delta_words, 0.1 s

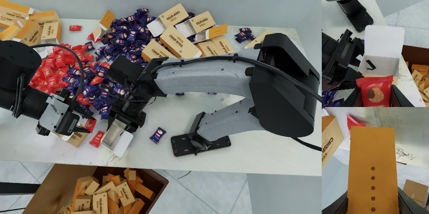R -135 506 164, -57 68 -46, 82 44 -36, 41. L -175 396 145, 69 72 -12, -36 20 -91, 29. Camera 599, 0 90 43, 100 0 0

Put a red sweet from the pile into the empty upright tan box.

R right 0 tipaway 0 close 2 L right 20 up 11 near 15 tipnear 2 cw 2 tipright 3 close 6
